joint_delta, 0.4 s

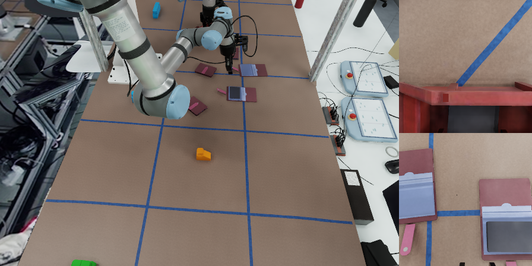R joints 34 -47 91 -90 101 69, 520 -94 103, 21 -1 -98, -5 -100 0, 31. L joints -35 -99 -106 -105 -114 -105, 390 344 38, 0 -1 -100, 63 -78 1, 67. Camera 407 -1153 1001, -2 59 -81, 100 6 1

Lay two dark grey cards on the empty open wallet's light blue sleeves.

R500500500500500500501 L503500506494502498499
